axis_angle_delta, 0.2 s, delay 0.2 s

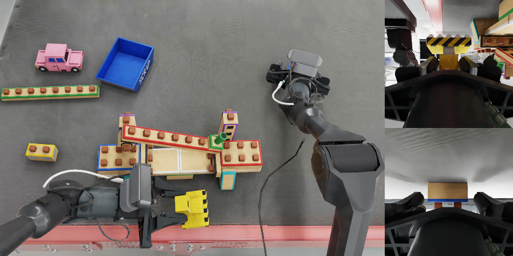R 590 -347 29, 82 -31 -48, 35 94 -1, 84. L 197 -10 112, 3 -94 -34, 100 3 0, 31. Camera -6 -4 840, 46 -5 -88, -4 -100 3

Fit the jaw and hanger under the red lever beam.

right position: 0.0 0.1 -1.0; rotation: 0.45 0.86 0.23 1.1; gripper: 8.5
left position: 0.0 0.0 0.0; gripper: 0.0
